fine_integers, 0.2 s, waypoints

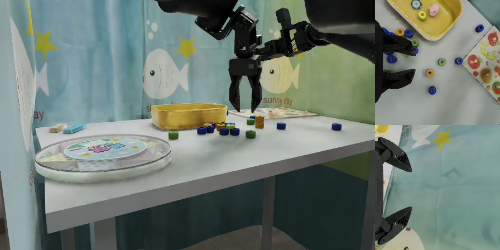R 591 -225 219, 94 15 -29, 16 -99 -1, 92. L 330 8 65, 15 -20 -97, -82 -57 -1, 36. Camera -363 626 194, 84 -50 -19, -51 -86 0
59082,-22516,21865,-24431,-1909,-18037,9240,33020,824,6545,26735,-13989,3508,3630

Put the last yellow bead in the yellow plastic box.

59081,-22516,21865,-24431,-1909,-18037,9240,32895,3074,6277,27995,-11670,3538,3692
